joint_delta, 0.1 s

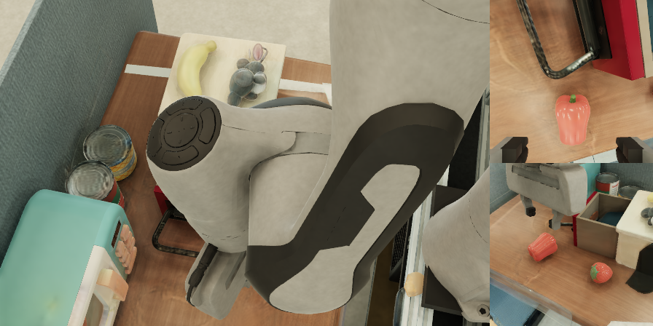R joints 1 1 16 -166 5 153 72, 277 83 91, -24 -3 -97, -25 -96 9, 66. Camera 241 316 796, 10 -43 -89, -97 -22 0

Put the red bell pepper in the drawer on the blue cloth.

R499538494499475538513499
